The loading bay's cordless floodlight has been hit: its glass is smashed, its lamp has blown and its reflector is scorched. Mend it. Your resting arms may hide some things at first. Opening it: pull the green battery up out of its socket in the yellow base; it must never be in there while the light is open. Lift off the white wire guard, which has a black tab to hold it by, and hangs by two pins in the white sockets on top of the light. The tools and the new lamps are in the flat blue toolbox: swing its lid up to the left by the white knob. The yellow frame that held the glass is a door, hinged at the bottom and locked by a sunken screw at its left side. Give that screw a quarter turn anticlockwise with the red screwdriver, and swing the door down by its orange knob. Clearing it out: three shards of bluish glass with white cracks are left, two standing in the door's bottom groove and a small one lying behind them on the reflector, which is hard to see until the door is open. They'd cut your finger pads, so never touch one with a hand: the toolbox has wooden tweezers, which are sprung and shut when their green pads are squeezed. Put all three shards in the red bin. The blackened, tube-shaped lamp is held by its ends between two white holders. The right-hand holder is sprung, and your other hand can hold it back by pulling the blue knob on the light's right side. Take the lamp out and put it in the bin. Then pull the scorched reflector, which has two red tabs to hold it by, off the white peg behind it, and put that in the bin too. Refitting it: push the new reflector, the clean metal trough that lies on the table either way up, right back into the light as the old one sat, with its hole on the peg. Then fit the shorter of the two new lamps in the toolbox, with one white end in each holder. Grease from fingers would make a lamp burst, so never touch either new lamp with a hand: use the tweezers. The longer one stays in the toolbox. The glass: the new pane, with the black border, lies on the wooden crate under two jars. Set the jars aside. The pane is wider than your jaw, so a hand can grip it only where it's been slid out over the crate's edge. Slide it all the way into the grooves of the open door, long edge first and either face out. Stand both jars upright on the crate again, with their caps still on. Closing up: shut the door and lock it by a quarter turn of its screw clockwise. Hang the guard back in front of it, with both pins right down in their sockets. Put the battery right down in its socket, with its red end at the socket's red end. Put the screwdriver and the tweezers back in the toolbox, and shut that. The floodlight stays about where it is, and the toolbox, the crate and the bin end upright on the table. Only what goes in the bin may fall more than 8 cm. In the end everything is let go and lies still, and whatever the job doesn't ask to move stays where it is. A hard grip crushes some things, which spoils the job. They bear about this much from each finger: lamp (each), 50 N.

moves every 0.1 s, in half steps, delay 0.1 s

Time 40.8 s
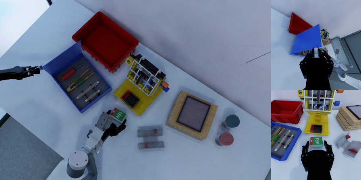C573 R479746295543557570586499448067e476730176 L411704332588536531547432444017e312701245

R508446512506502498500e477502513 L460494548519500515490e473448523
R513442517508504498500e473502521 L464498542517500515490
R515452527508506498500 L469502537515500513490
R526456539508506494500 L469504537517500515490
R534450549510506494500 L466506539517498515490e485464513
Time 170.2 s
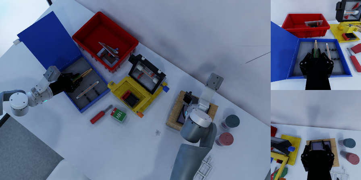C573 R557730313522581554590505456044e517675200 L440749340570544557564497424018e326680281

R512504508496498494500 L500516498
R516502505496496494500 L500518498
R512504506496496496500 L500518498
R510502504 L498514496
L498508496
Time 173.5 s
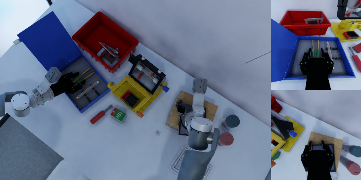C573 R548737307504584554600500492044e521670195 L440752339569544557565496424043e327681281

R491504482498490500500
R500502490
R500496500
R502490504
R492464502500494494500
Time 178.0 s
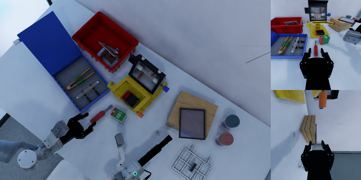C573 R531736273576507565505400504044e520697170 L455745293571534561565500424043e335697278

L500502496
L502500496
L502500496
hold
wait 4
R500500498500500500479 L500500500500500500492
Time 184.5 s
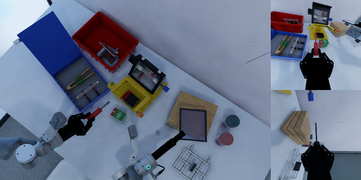C573 R543724278579507562505400504006e525688171 L456738295572538558568478430020e332696277

L496458506471490479490
R472498499504490498495 L498460508471492481490
R444498500510478496495 L502460510469492481490
R428500495510474498495 L503460514473492483490
R427502487508474498495 L504462512477492485490
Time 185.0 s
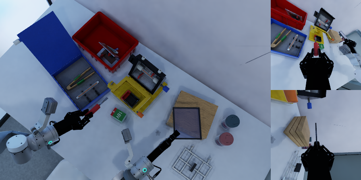C573 R534723278571501571502400499006e525687169 L456729297574542553567449446020e329691278

R433500489506476500495 L502468512481494487490
R435500487504478502495e501506470 L504470512481494487490
R431490487506476502495e501506468 L505472514480492489490e494500494
R429498481504476504495 L507468514480494489490e496502496
R427500481502476504495 L506472510479494487490
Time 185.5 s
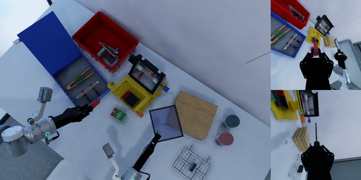C573 R517721275553496585503400493006e526687163 L457722301575544549564433462020e327689278

R427496485500476504495 L507474514480492489490
R427492487500476504495 L507474514480492489490
R456494492500486504495 L506478512490496492490
R454498494496484504495e501496486 L507480514488496492490
R438498495496478506495e503490486 L509478518480494491490
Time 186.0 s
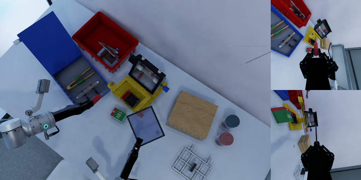C573 R501719272537497593507400494006e527683161 L458718303576546546560423478020e328689278

R434498493496478508495 L509470522482492489490
R432504501492474506495 L511468524480490489490
R428506509488472506495 L515466527476490489490
R446504510490480506495 L513470525482492491490
R449510522490478506495 L513468525480490489490e524532497
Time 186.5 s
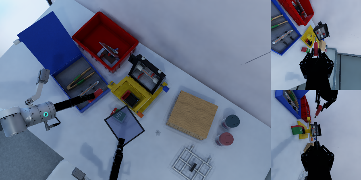C573 R485721273517506598515401503006e528679162 L461711309577548542554416498020e331691279

R443522532484474507495 L515468527474488489490e534546495
R459516528488482502495 L515476521480492491490
R473512533490486502495 L517476525478492491490
R475518537488484502495 L517472529474490489490e548542498
R483510533492488500495 L515470529482490491490e550548492
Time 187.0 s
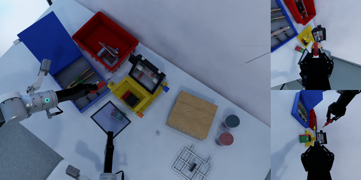C573 R475726281499518598517403518006e529676167 L464704316577551538547414521020e338698279

R499498522496496500495e500498506 L517480519484492493490
R507492518e500502496 L515484517486494493490
R511492514 L513480517488494492490e544530492
R508496510 L509486516490494496490e548536488
R506496508 L510492508490496496490
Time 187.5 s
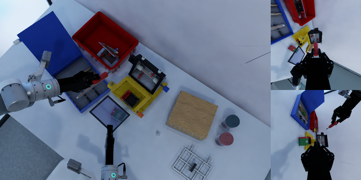C573 R475725285497520598517403520006e529674169 L467700321577552537541416534020e348705279

R506496508 L508492508490498496490
R506500508 L508490510492498496490
R506502510 L508488512494496496490e536520493
R504502510 L506490510494496496490e538522488
R502502506 L506496502494498496490
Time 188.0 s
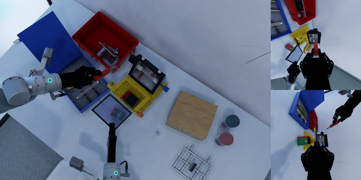C573 R477725287497520598517403520006e529674169 L468697323577553535538417541020e355708278

hold
hold
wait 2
R502502502
R506504506500498500495
R508504506
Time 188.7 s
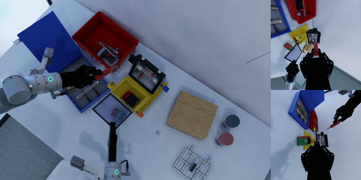C573 R478726287496520598517404520006e529674170 L469697323577553535538417542020e357709277

R508502506
R504504504
R504502504
hold
R502500502
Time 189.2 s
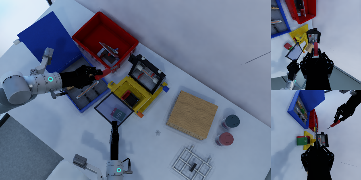C573 R479726288496520598517403520006e529674170 L469698323577553535538417542020e357709277

hold
R502498502
R502498504
R502498504
hold
R500500502
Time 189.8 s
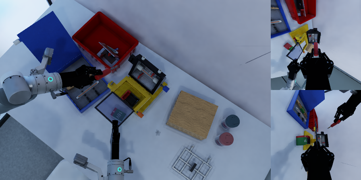C573 R480726289496520598517403520006e529674170 L469698323577553535538417542020e357709277

R502502504
R504502504
R502502502
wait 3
R515506515
R527512531
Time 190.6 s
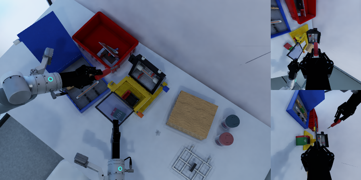C573 R481727290496520598517403520006e529674171 L469698323577553535538417542020e357709277

R536514539
R536514537
R521508523
R519508519
R519508521
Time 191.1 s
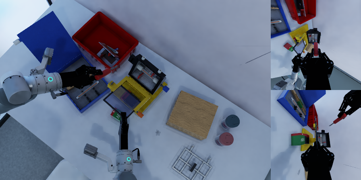C573 R487729298496520598517403520006e528674174 L469698323577553535538417542020e357709277

R521508521
R513506513
R510506512
R510504512
R510504512
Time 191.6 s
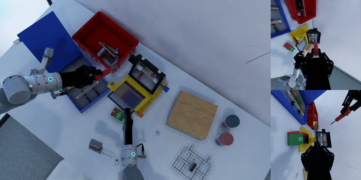C573 R491731302496520598517403520006e528675177 L469698323577553535538417542020e357709277

R510504512
R506504508
R506504506
R508504508
R506502506
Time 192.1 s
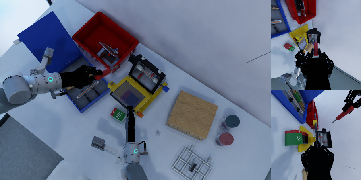C573 R493732304496520598517403520006e527675178 L469698323577553535538417542020e357709277

R504502502
R506502502e500510494
R506502502
R506502500
R506500500
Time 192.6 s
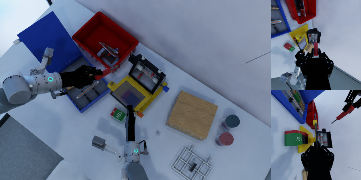C573 R493732304495520598517403520006e527676177 L469698323577553535538417542020e357709277

R506500500
R506502500
R506502500
R506500500
R504500500
R504502500
R504502500
R504500500500502498527
R504500500500500498527
R498500500500498500522
R496502498500498502505
R496502498
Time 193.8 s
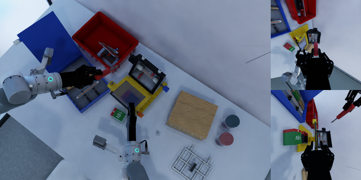C573 R494731304496519598516403520031e527676177 L469698323577553535538417542020e357709277

R498502498
R498504498
hold
hold
R501494470
R502488442
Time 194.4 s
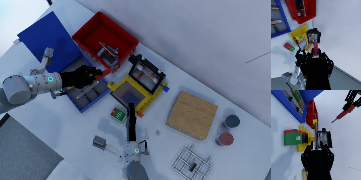C573 R493731302495519598517403520031e528676175 L469698323577553535538417542020e357709277

R504490456
R512488457496502504500
R522484445490502508500
R522486457490502506500
R535490481486502511500
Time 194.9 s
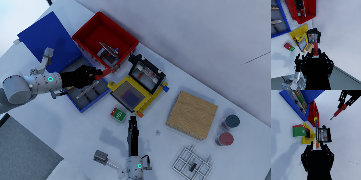C573 R497729289496525597521405525031e530671164 L469698323577553535538417542020e357709277

R546496490481502517500
R544488498488502508500
R525494517496502502500
R511504530
R505506530498500502500
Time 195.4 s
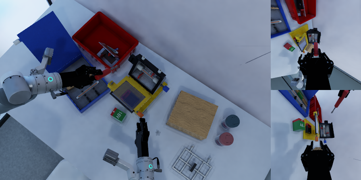C573 R504730291495534594529410534031e530668160 L469698323577553535538417542020e357709277

R503508522e499514514
R501506518e498514512
R499506516
R497504516
R497504516
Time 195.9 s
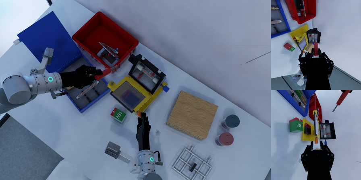C573 R504732295495535594530411535031e530670165 L469698323577553535538417542020e357709277

R497504516
R499504514
R498500508
R498500504
hold
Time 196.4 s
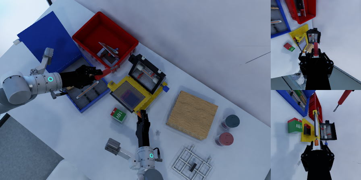C573 R504733297494535593530411535031e530671167 L469698323577553535538417542020e357709277

hold
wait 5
R498500500502500500469
R498502498502498500469
R498502498500498500480
R498500498500500500484
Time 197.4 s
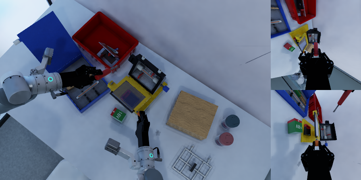C573 R504733297494534594530411534017e530671167 L469698323577553535538417542020e357709277

R498500498500500500484
R498500498500500500484
R504478506
R510456512
R517440521
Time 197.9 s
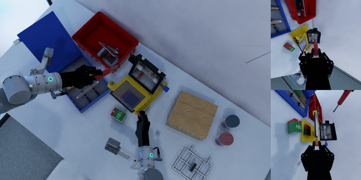C573 R504730298494536593530412536017e530670167 L469698323577553535538417542020e357709277

R523438527
R529442535
R534446539
R536460541
R538468542
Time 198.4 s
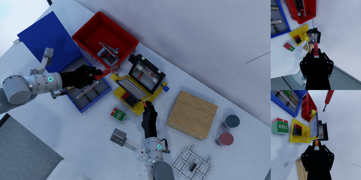C573 R511718306494534594530411535017e530666170 L469698323577553535538417542020e357709277

R538478544
R540486544
R540496544e491514534
R536502541e491518532
R523504527
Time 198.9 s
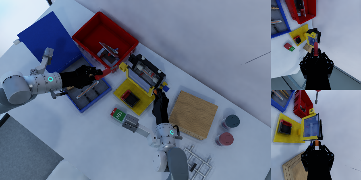C573 R521715317494534594530411534017e528667177 L469698323577553535538417542020e357709277

R519506521
R519508519
R517510519
R515508515
R510506512
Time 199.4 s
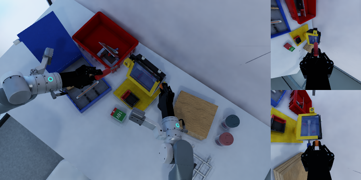C573 R525717321494534594530411534017e527669182 L469698323577553535538417542020e357709277

R510506510
R510508510
R510508512
R508508510
R504504506
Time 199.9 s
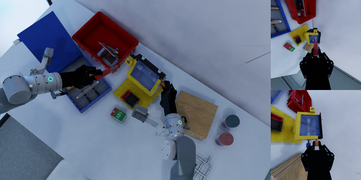C573 R527719324494534594530411534017e526670185 L469698323577553535538417542020e357709277

hold
hold
hold
L518512509
L533520515
L530518511500500502490
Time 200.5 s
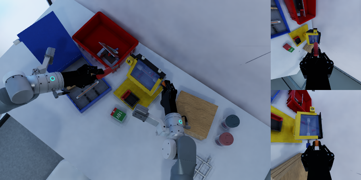C573 R527719324494534594530411534017e525670186 L472700325577553535537417542020e359710277

L522514511
L519512515e526510493
L517512513e526512491
L514510509
L510510510
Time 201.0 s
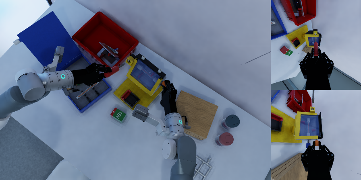C573 R527719324494534594530411534017e525670186 L476703328577553535538418542020e364711276

L506504506
L506504506
L506506508
L508508510
L506504508e516506493
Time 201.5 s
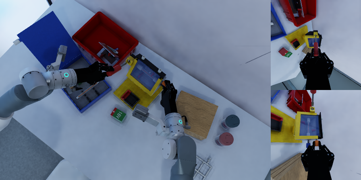C573 R527719324494534594530411534017e525670186 L478705329577553535538418542020e365711276

L504500504e514508493
hold
hold
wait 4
L500506504
L502510508498500500490
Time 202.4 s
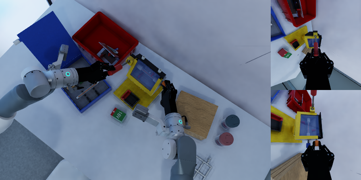C573 R527719324494534594530411534017e525670186 L478705330577553535538418542020e367712275

L504510510
L508506510
L508502506
L506502504
L504500502e512506494
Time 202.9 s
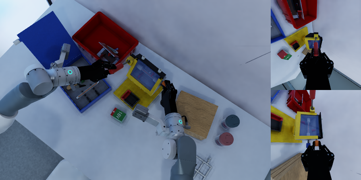C573 R527719324494534594530411534017e525670186 L479708333577554535538418543020e368712275

L504500502e512508492
hold
L500500502
L500500500
L504500498
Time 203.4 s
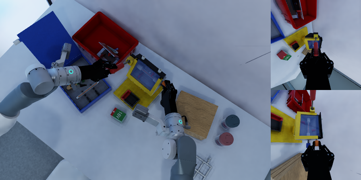C573 R527719324494534594530411534017e525670186 L480708333577554535538418543020e369713274

L502500500
L502502502
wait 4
L502498502
L504500502
L504500502508510508490
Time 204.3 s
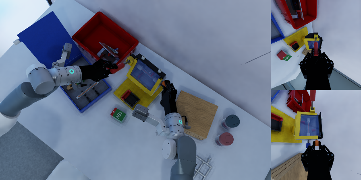C573 R527719324494534594530411534017e525670186 L480708333577554535538418543020e370712276

L502500502517518517490
L500496502519520523490
L500496502519520523490
L502496500521522523490
L502496500521522523490
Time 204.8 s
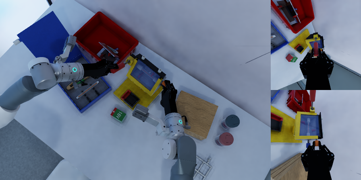C573 R527719324494534594530411534017e525670186 L481708333572562531559422521020e371706281

L502496500519520523490
L502496500519520521490
L502496500521522521490
L502496500521522523490e501456530
L504496500519520523490e501452530
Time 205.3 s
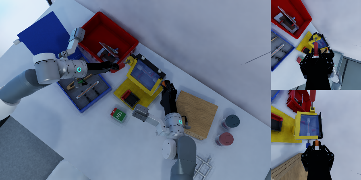C573 R527719324494534594530411534017e525670186 L481708333564571530575434495020e373698287

L502496500521520523490
L502496500521522523490
L502496500519522523490
L504496500519520521490e507456520
L504498500521520521490e505452520
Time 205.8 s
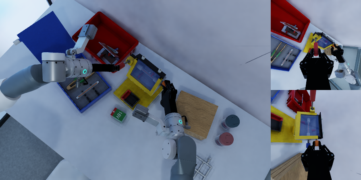C573 R527719324494534594530411534017e525670186 L481708333554578532584454471020e375689292

L502496500521522523490
L502496500521522523490
L504498500521520523490
L504498498519520521490e511454514
L504498498519520521490e507448514
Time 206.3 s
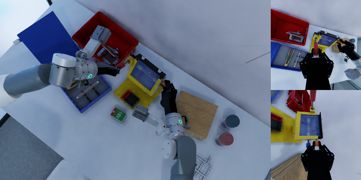C573 R527719324494534594530411534017e525670186 L481708333544582537583478448020e378680295

L502498500521522523490
L502498500521522523490
L502498498519520523490
L502498498519520523490e512450506
L502498498521522523490e510444508
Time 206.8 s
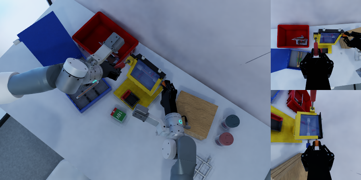C573 R527719324494534594530411534017e525670186 L482708333535583544573505432020e381672296

L500498500513514513490
L500498500504504504490
L500498500492492490490
L500498500483482481490
L496496498487486487490
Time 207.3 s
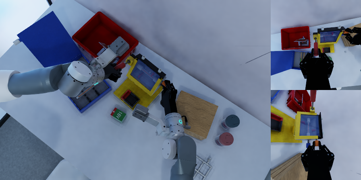C573 R527719324494534594530411534017e525670186 L482708333536583543574504432020e381666297

L492494496496494494490e482480505
L492490490e482470505
L486486491
L488486488
L488488488
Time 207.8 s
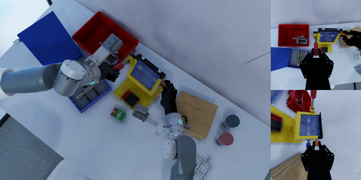C573 R527719324494534594530411534017e525670186 L480705331537583543575500434020e377663298

L494492494e490482502
L498496498e494484502
L498498502
hold
hold
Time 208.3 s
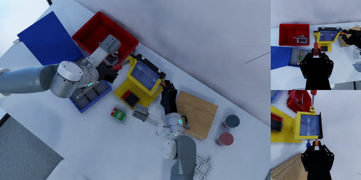C573 R527719324494534594530411534017e525670186 L479704330537583543575500434020e376661298

hold
R502502500500500500514
R502502500500500500514
R502502500500500500512
hold
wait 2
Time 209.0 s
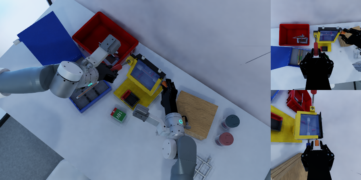C573 R527719324494534594530411534029e526670184 L479704330537583543575500434020e376661298

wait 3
R501490472
R504480444
R508480454
R512490455496512508500 Le496482500
R514500443493524516500 Le496478500
R518506441491528520500 L498494504
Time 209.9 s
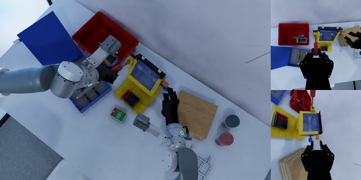C573 R530718311500537593538414534029e529668174 L479705330537583543575501434020e375660298

R514508449491526522500
R514512451491526522500
R516514451491528522500
R516514451491528522500
R516512451491528522500
